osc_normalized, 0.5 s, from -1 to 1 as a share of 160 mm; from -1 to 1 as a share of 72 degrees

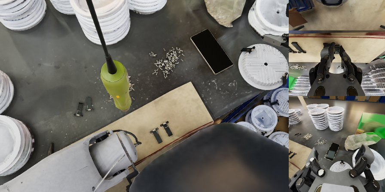R 354 -454 239, 90 36 -23, 37 -93 1, 121. L 245 85 30, 0 -1 -100, 0 100 -1, 13. Camera 193 31 791, 25 -14 -96, -48 -88 0

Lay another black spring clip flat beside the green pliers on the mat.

[0.000, 0.000, 0.000, 0.000, 0.000, 0.000, -1.00, 0.006, 0.004, 0.133, 0.002, 0.000, -0.003, 0.54]
